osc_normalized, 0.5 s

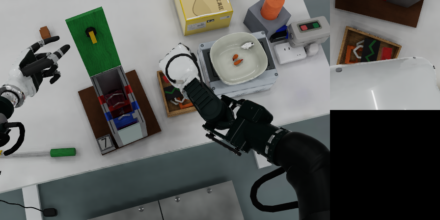R 547 -145 96, 15 16 -97, 92 33 20, 13, tips -26 127 158, -33 166 176, -33 125 126, -53 131 115, -72 137 105. L 599 104 297, 47 -88 12, 70 29 -65, 69, tips 28 102 193, 28 202 201, 39 130 153, 60 135 147, 81 139 140. Camera 155 -14 1118, 28 -7 -96, -25 -97 0

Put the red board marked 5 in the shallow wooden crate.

[0.000, 0.000, 0.000, 0.000, 0.000, 0.000, 1.00, 0.000, 0.000, 0.000, 0.000, 0.000, 0.000, 0.000, 0.000, 0.000, 0.000, 0.000, 0.000, 0.000, 0.000, 0.000, 0.097, -0.097, 0.000, -0.120, 0.136, 0.149, -0.30, 0.001, 0.010, 0.001, 0.003, -0.014, 0.005, 0.000, 0.000, 0.000, 0.000, 0.000, 0.000, 0.000, 0.000, 0.000]
